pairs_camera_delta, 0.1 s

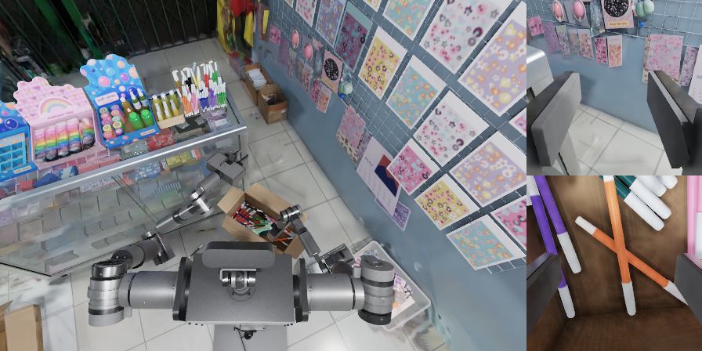R 84 345 1635, -6 49 87, 70 -60 38, 58. L -93 -93 1237, 55 -56 62, 81 51 -27, 33. Camera 1101, 2 -48 -88

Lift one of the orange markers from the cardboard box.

R: position x=+1 y=-1 z=+4 rotation rx=+1.3 ry=-5.1 rz=-9.0 grip=+3 | L: position x=+21 y=+62 z=+34 rotation rx=+0.2 ry=+4.4 rz=+6.6 grip=+5
